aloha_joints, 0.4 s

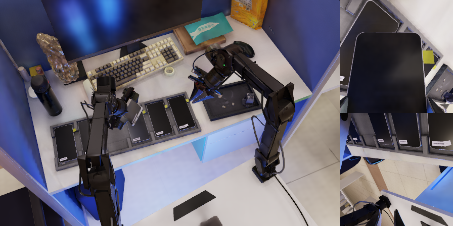R joints 2 96 87 -74 -45 27, 318 -163 200, 2 71 -70, -37 -65 -66, 14. L joints -22 116 107 -56 19 -55, 418 49 145, 18 -48 -86, 39 -76 51, 76. Camera -226 225 1209, 45 -24 -86, -48 -88 -1
[-0.382, 2.032, 1.876, -0.974, 0.330, -0.955, 0.86, 0.032, 1.674, 1.511, -1.291, -0.778, 0.473, 0.16]

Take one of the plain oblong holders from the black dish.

[-0.396, 1.953, 1.710, -0.817, 0.117, -0.776, 0.70, -0.035, 1.759, 1.598, -1.434, -0.586, 0.053, 0.24]
